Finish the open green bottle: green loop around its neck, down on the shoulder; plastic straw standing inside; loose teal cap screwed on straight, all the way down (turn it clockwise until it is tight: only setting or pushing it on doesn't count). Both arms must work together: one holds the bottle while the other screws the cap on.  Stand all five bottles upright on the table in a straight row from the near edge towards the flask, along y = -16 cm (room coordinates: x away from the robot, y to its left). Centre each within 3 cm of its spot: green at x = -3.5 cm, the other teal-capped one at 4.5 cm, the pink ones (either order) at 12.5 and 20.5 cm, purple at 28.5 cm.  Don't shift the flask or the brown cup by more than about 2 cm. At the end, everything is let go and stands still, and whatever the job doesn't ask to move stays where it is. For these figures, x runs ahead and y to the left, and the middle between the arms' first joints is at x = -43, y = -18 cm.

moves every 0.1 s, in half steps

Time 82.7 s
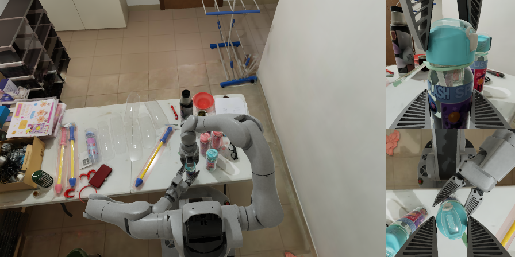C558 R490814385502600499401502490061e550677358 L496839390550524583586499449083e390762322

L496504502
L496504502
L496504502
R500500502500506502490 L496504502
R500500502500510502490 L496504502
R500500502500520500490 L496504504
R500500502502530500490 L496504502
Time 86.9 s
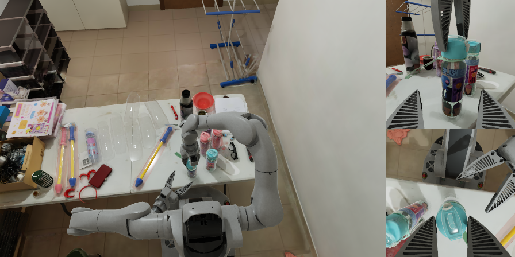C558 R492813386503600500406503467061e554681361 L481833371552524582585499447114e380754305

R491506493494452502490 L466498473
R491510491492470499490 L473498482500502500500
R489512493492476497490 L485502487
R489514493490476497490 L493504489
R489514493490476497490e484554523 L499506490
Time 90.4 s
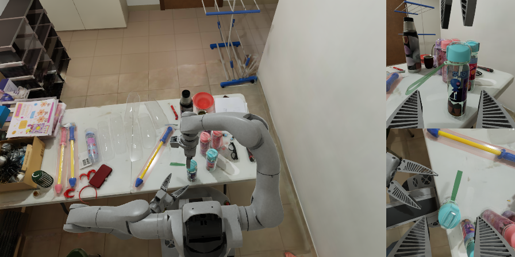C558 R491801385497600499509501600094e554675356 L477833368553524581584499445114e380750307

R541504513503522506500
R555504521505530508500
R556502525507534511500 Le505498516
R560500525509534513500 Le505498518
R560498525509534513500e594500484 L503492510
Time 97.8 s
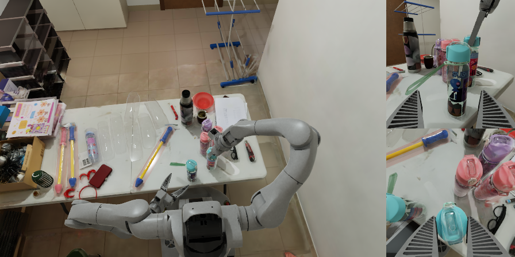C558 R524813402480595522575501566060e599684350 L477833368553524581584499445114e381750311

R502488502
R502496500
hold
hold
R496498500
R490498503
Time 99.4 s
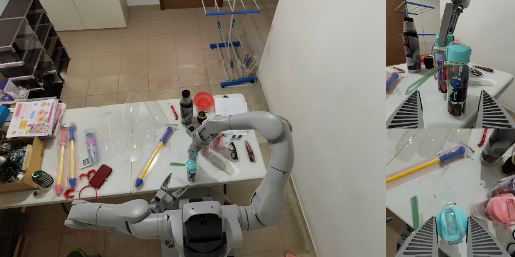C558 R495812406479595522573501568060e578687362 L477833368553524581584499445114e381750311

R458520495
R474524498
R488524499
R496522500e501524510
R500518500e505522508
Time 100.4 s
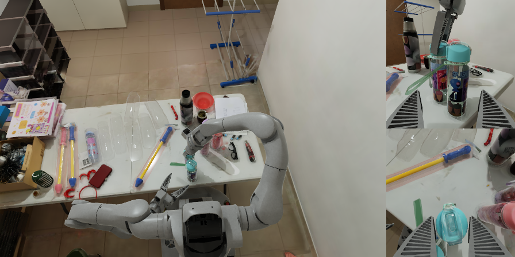C558 R489818405479595521573501568074e573692366 L477833368553524581584499445114e381750311

R500504500500500500515
R502504496
R502504496
R502504498
hold
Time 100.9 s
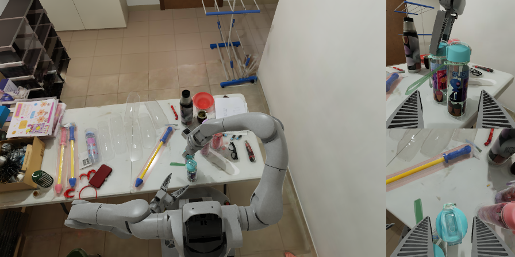C558 R489818405479595521573501568082e573691366 L477833368553524581584499445114e381750311

R502498500
R502494498
R507472493
R511450489
R520438496500496500500
R526434500502492500500
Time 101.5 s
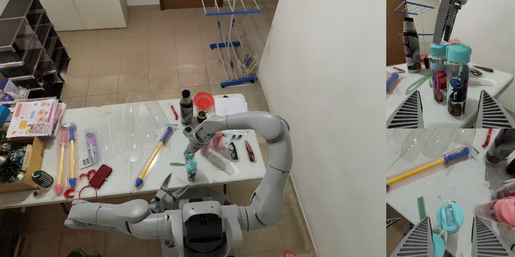C558 R492809403478595521572501569082e577688363 L477833368553524581584499445114e381750311

R538450521504482502500e554498482
R549468538504474504500e563522489
R538488525500486502500
R536500525498486502506
R543502538500476504506
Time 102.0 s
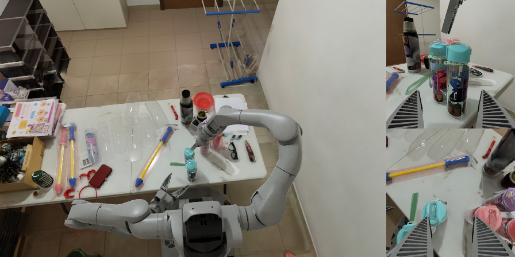C558 R500803411473594519560501580084e587689360 L477833368553524581584499445114e381750311

R545504538500480504500
R545504536500480504500
R549504540502478504500
R547506536500482502500e533534495
R536506529500486504505e524530498
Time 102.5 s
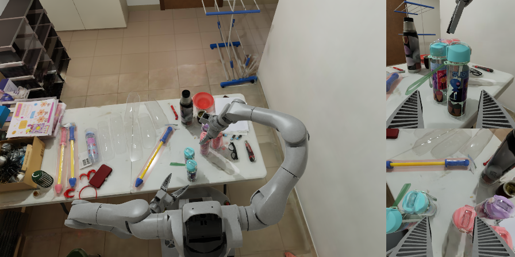C558 R512803422466593515540500592087e596697359 L477833368553524581584499445114e381750311

R528506520500488504505
R525506518500490502500
R519504518500492502500
R515504513
R513504509500496500500
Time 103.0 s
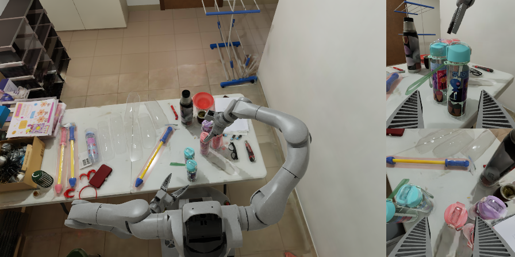C558 R516803427463592513534501594090e599699358 L477833368553524581584499445114e381750311

R511504507500494500500
R511504507
R511506507500496500500
R511506507
R510504505498496500500
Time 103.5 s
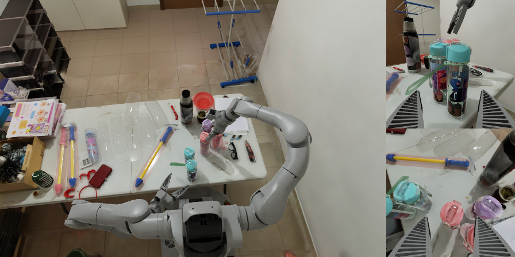C558 R518803429462592511529500596090e599700358 L477833368553524581584499445114e381750311

R510504503
R506506502
R504506500
R502506498
R502504498
R504504498
R504504498
R504504498
R502504498
R502504498
R502504498
R502504498
R502504498
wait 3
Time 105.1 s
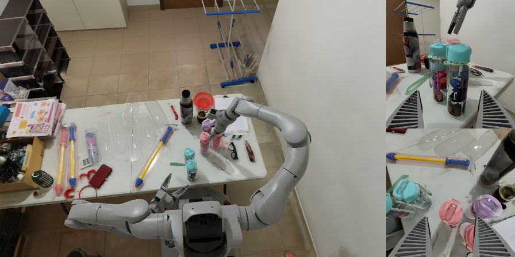C558 R519804429462592510528501596090e599700358 L477833368553524581584499445114e381750311

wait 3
R500504500
R498506502500498500500
R492524503502492500500
R486538503500488502500
R482550501498490502500
R480554504
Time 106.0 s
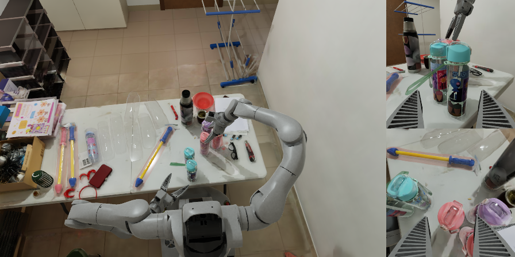C558 R516812430461592508522501598090e597704361 L477833368553524581584499445114e381750311

R488534501
R488524503
R485524507
R486518505
R488508503e498516504
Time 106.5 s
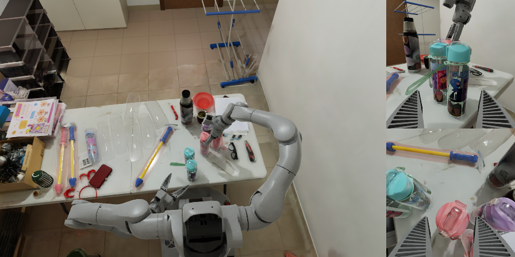C558 R514819430461592507521501598090e595708363 L477833368553524581584499445114e381750311

R490498505502500500494e500512502
R502502502500502500494
R502500500500502500488
R500498502500500500488
R500496502500500500488
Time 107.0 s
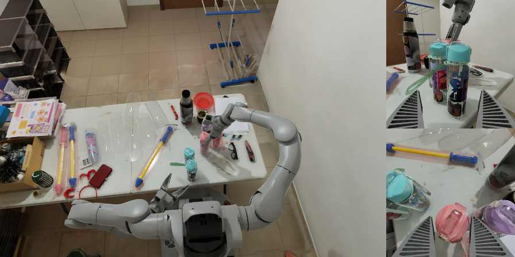C558 R514819430461592508521501598072e595710363 L477833368553524581584499445114e381750311

R500496502500500500488
R498496502500500500488
R498496502500500500488
R498496502500500500488
R498496502500500500488
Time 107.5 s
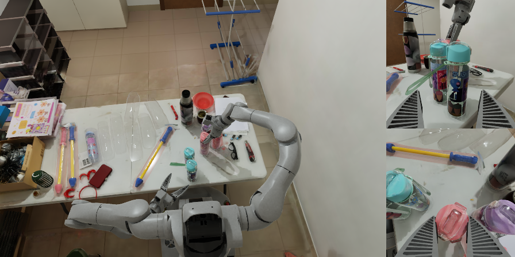C558 R514819431461592508521501598060e595710363 L477833368553524581584499445115e381750311

R498496502500500500494
R498496500500500500494
R500484500500500500494
R500470500500500500504
R500460502
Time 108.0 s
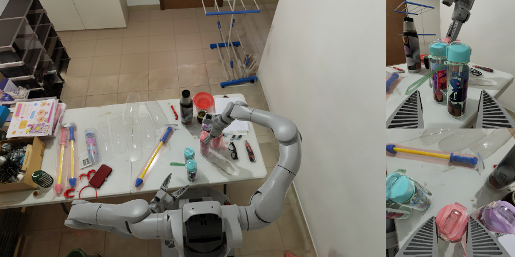C558 R514816430461592507521501598060e595709363 L477833368553524581584499445115e381750311

R498458502
R498472502
R498486502
R498492500
R498494500
R498494500
R498494500
R498494500
R498494500
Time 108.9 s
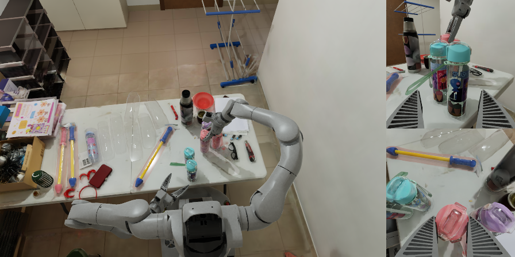C558 R514812431461592508521501598060e595707363 L477833368553524581584499445115e381750311

R498496500
hold
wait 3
R496498500500502500500
R494500500500504500500
R482502501502514500500
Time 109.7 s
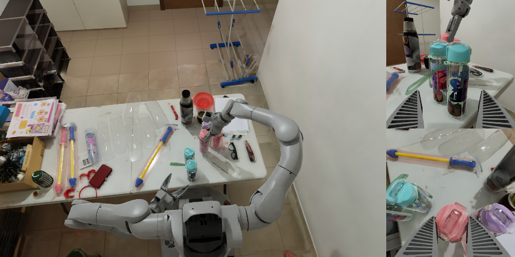C558 R512811431461592509524501597060e595706363 L477833368553524581584499445115e381750311

R470504498502522500500
R461508491500528498500
R455512488498534498500
R451514484498534498500
R453516484498534496500
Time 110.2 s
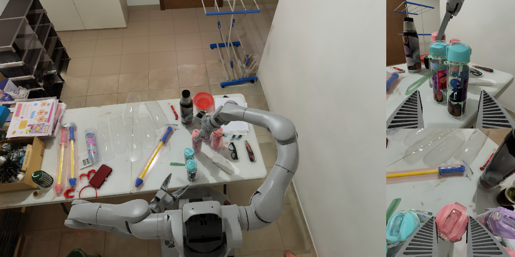C558 R500811429465591520552501586060e589707366 L477833368553524581584499445115e381750311

R451516486498534498500e466526519
R451514488500534498500e466526519
R461522487498530498500
R458518493500526500500
R470518498502518500500
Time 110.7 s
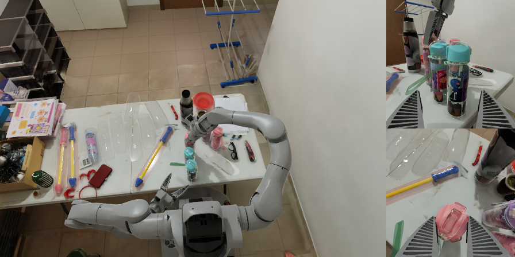C558 R489813426472592528573501569060e582710369 L477833368553524581584499445115e381750311

R480522498502510500500
R490522499
R498522500
R502520502
R504518504
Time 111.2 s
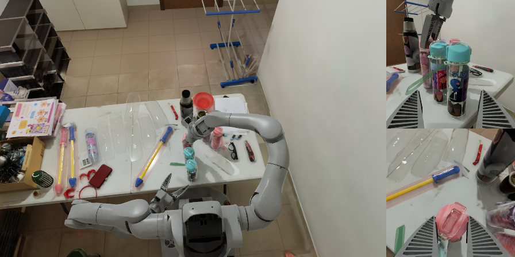C558 R486816425472592529575501567060e580712370 L477833368553524581584499445115e381750311

R506514504
R506512504
R506510504500502498525
R506508504500502498525
R506508502500502498515
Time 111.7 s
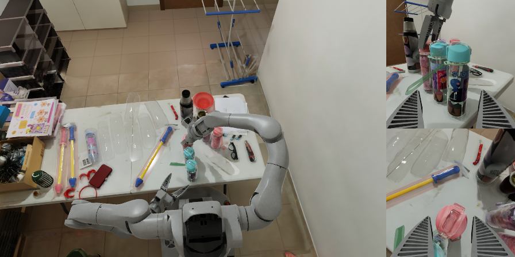C558 R486817426473592529575501566081e579713370 L477833368553524581584499445115e381750311

R508510503
R508508503
R508508503
R508508503
R508504501
R510498499
R515470491
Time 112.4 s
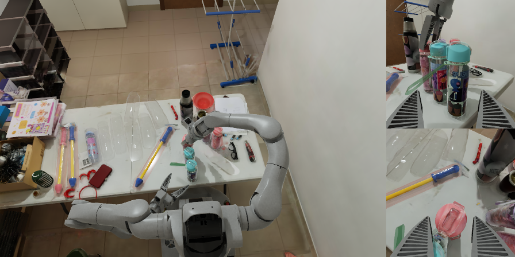C558 R487816425473592529575501566082e581712370 L477833368553524581584499445115e381750311

R519444486
R535434495504500502500e544482482
R546434508506500504500e558490477
R562464527508502505505
R563482543510500505505
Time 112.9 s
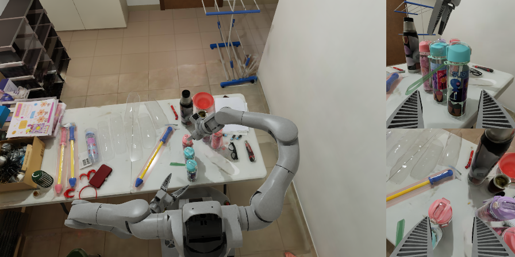C558 R497804426470590533575501566085e592709365 L477833368553524581584499445115e381750311

R561492543509500507500
R563498543509500507500
R563502543507500509500
R563506543507502509500e551540470
R548512526504502504500e534534479
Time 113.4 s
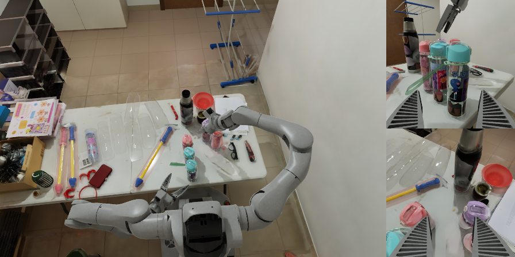C558 R511802438464584540575500566086e604714358 L477833368553524581584499445115e381750311

R541512519502502504505
R540508525504500504505
R540506527506500504500
R532506523
R523506514502502504500
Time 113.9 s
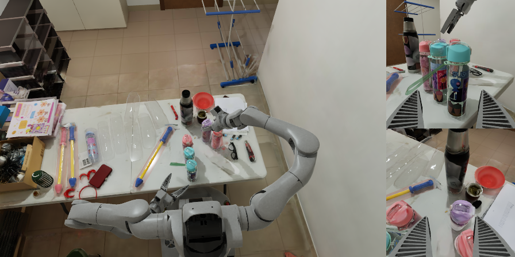C558 R519802444461582543575500567089e610718354 L477833368553524581584499445115e381750311

R521506514e513518489
R519508512502500502500
R515510507
R514508505502500500500
R513506509
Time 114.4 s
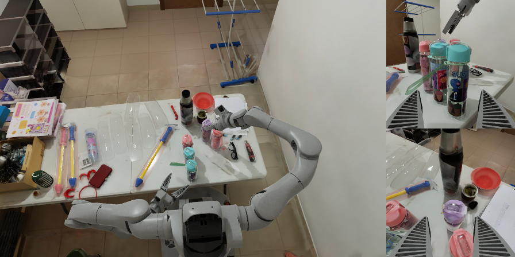C558 R523803446460580545575500567089e612721352 L477833368553524581584499445115e381750311

R509504507
R507504507502500502500
R507506507
R508506505
R506506502
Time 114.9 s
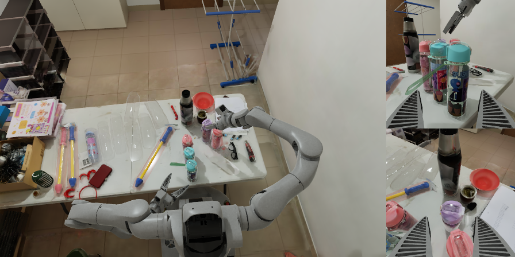C558 R524802447459579545574500567089e613721351 L477833368553524581584499445115e381750311

R504506502
R504508500
R504508500
R502506500
R502506500
R502506500
R502506500
R502506500
R502506500
R502506500
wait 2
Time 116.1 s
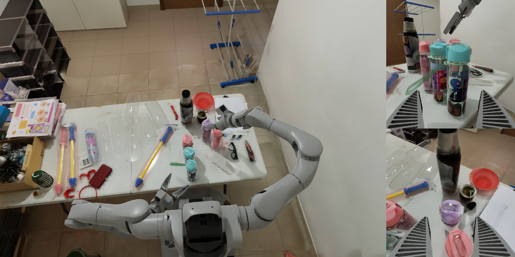C558 R525803448460580545574500567089e612722351 L477833368553524581584499445115e381750311

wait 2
R498502502
R498506504
R491518511
R485530517
R478540520
R476546522
